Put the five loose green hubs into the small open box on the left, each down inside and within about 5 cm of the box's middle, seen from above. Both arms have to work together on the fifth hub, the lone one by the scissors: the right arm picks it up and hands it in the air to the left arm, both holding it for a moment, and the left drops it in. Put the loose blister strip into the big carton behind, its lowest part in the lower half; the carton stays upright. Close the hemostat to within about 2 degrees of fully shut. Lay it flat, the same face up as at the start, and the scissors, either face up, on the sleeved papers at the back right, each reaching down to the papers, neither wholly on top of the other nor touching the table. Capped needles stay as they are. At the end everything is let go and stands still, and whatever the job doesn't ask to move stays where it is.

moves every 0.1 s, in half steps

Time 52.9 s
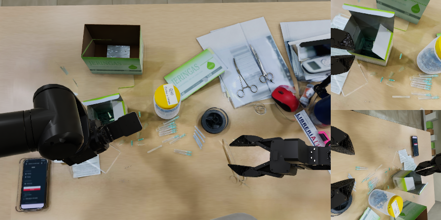C576 R545697265424564510514500599049e644619196 L457709285496595530542529414008e399606249

L520530466495438484500
L524546472493434482500
L531554482495434482500
L533556484493432482500
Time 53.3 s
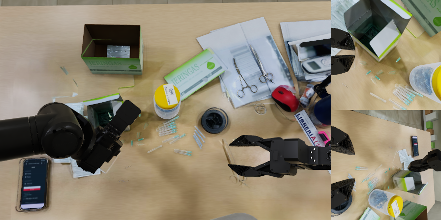C576 R545697265424564510514500599049e644619196 L463717281496597525581518444008e398612249

L535558485491432483505
L539560491493434484505
L541558491495438484505
L544556493495442484500
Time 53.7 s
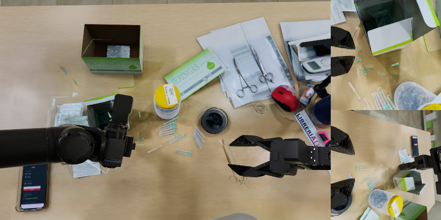C576 R545697265424564510514500599049e644619196 L470726280497598520598507482012e400620251

L531542492495458488500
L522528494497474492500
L512512499498488496500
L506504500
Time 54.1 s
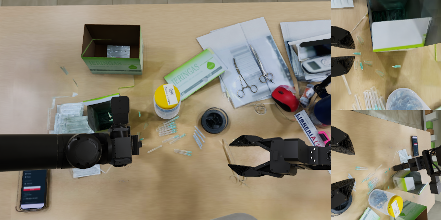C576 R545697265424564510514500599049e644619196 L474733279499599517600501504013e402626252

L502500504
hold
hold
L502516502
L504532502502504500500
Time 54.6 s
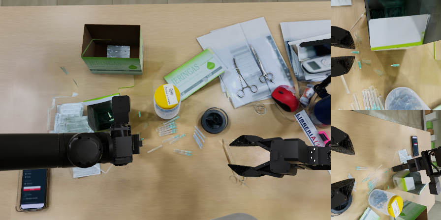C576 R545697265424564510514500599049e644619196 L475733280499598517600500504013e402626252

L500536498
L496532494
L496518498498500500487
L498508498498500500487
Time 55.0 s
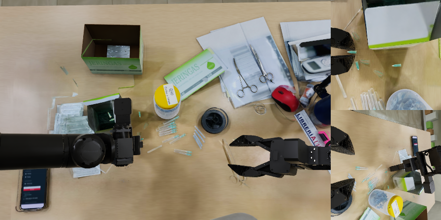C576 R545697265424564510514500599049e644619196 L475739280500598518600500502009e404629253

L498504498498500500492
hold
hold
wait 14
L498484496
